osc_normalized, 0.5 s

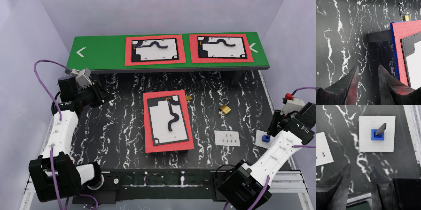R 168 -435 172, 59 -21 -78, -33 -94 0, 22. L 321 243 199, 71 -49 -50, -10 -78 62, 22. Camera -176 12 952, 51 2 -86, 0 -100 -3

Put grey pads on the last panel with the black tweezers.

[0.000, 0.000, 0.000, 0.000, 0.000, 0.000, 0.50, -0.003, -0.003, -0.008, 0.009, 0.007, -0.005, 0.52]
